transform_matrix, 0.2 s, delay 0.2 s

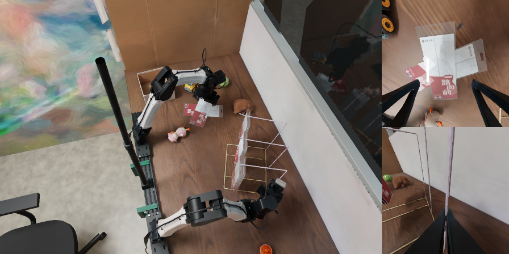R 568 -175 148, 78 61 -16, 62 -79 -1, 3. L 400 380 79, 4 9 -99, 77 -64 -3, 91. Camera 101 -458 1240, 13 51 -85, 97 -24 0
right matrix: 0.136 0.615 0.777 0.568 0.087 -0.788 0.609 -0.175 0.987 -0.015 -0.161 0.148; gripper: 0.003
left matrix: 0.639 0.768 0.035 0.400 0.763 -0.639 0.095 0.380 0.095 -0.034 -0.995 0.079; gripper: 0.091

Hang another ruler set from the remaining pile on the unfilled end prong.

right gripper: 0.000
left matrix: 0.554 0.832 -0.021 0.396 0.833 -0.554 -0.006 0.394 -0.017 -0.014 -1.000 0.055
